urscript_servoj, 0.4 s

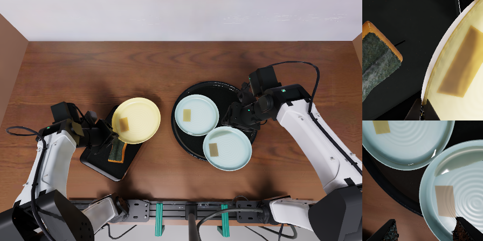R joints 12 90 69 -61 -24 22, 283 -120 160, 5 42 -91, -13 -90 -42, 37. L joints 24 80 46 -49 27 -21, 252 278 105, 29 -36 -89, 61 -64 46, 2. Camera 63 32 797, 34 1 -94, 1 -100 -1
servoj([0.2087, 1.5756, 1.2073, -1.0641, -0.4126, 0.3820]) # right
rq_move(152) # right
servoj([0.4154, 1.4024, 0.8084, -0.8484, 0.4639, -0.3632]) # left
rq_move(250) # left

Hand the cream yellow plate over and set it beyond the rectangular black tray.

servoj([0.1310, 1.4798, 1.0980, -1.1101, -0.3791, 0.3956]) # right
rq_move(149) # right
servoj([0.6591, 1.5128, 0.8993, -0.8960, 0.4678, -0.1950]) # left
rq_move(255) # left
